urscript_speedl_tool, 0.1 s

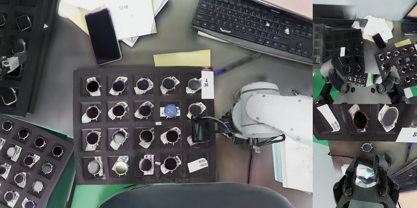R 203 903 107, -2 100 -2, -3 2 100, 47. L -336 676 251, 19 61 77, 97 1 -25, 121. Camera 991, 0 98 18, 100 0 0

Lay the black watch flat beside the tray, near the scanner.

speedl(in_tool([0.026, 0.002, -0.091, 0.00, 0.00, 0.00]), a=5) # right
rq_move(132) # right
speedl(in_tool([0.000, 0.000, 0.000, 0.00, 0.00, 0.00]), a=5) # left
rq_move(0) # left
